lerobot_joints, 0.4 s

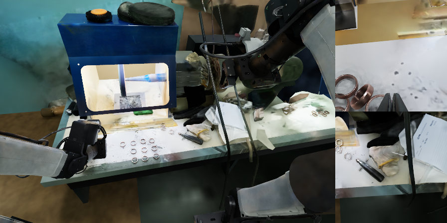R joints -12 77 99 -84 -7 -11, 277 -288 323, 48 2 -88, 1 -100 -1, 98. L joints -23 86 22 18 -15 -15, 319 167 31, 73 -1 -69, -2 -100 -1, 3. Camera -84 -3 569, 72 -17 -68, -16 -98 8
{"right_j1.pos": -12.0, "right_j2.pos": 77.0, "right_j3.pos": 99.3, "right_j4.pos": -84.3, "right_j5.pos": -6.6, "right_j6.pos": -10.8, "right_grip.pos": 100, "left_j1.pos": -22.8, "left_j2.pos": 85.6, "left_j3.pos": 21.6, "left_j4.pos": 18.3, "left_j5.pos": -15.4, "left_j6.pos": -14.9, "left_grip.pos": 3}

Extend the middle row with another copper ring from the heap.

{"right_j1.pos": -12.0, "right_j2.pos": 77.0, "right_j3.pos": 99.3, "right_j4.pos": -84.3, "right_j5.pos": -6.6, "right_j6.pos": -10.8, "right_grip.pos": 100, "left_j1.pos": -36.2, "left_j2.pos": 84.0, "left_j3.pos": 23.4, "left_j4.pos": 15.8, "left_j5.pos": -13.5, "left_j6.pos": -12.7, "left_grip.pos": 0}
